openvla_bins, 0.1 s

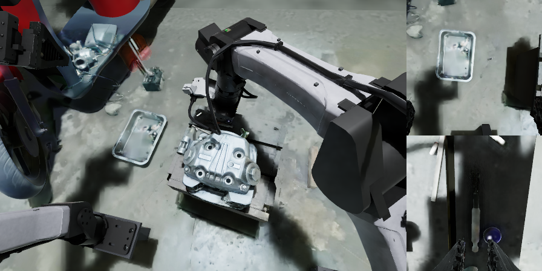R 52 -57 565, -3 40 91, 34 -86 39, 19. L -294 -141 368, 20 -2 98, 97 13 -20, 94. Camera 849, -12 -44 -89

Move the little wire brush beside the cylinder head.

128 128 128 128 128 128 51 128 128 128 128 128 128 255
